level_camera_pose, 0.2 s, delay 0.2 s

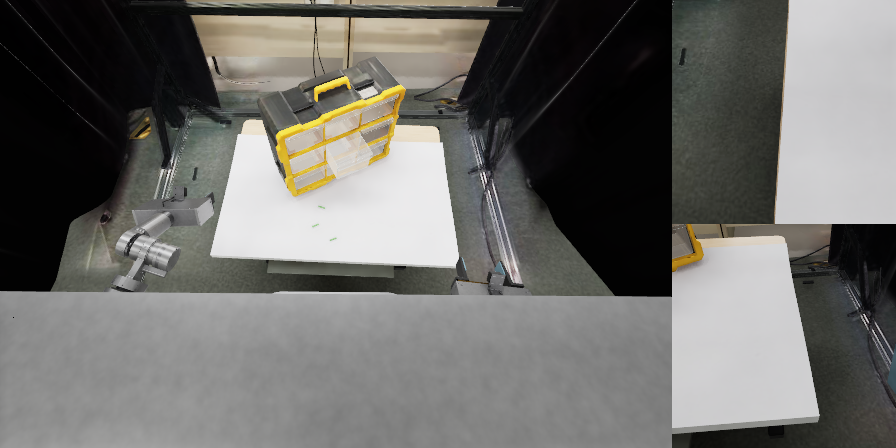R 338 653 195, 11 40 91, 99 0 -11, 82. L -392 711 409, 0 67 74, 100 -2 2, 82. Base. Camera 890, 0 91 42, 100 0 0
R584663299511540591599500489082 L402678352500567574600498502082 B500500500

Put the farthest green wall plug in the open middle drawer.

L402678352500567574600497502082 B503501523
